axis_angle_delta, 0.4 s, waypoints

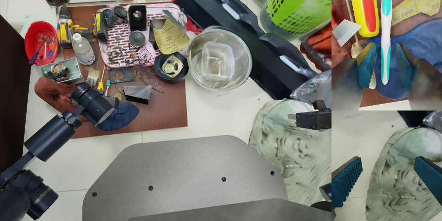R 279 -441 274, 27 -1 -96, 1 -100 1, 60. L 423 266 44, 11 -2 -99, -20 -98 0, 22. Camera 179 112 974, 21 -12 -97, -10 -99 10

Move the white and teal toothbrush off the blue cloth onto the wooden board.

right gripper: 6.0
left position: 0.0 -0.1 -0.7; rotation: -0.11 -0.95 -0.30 0.2; gripper: 2.1
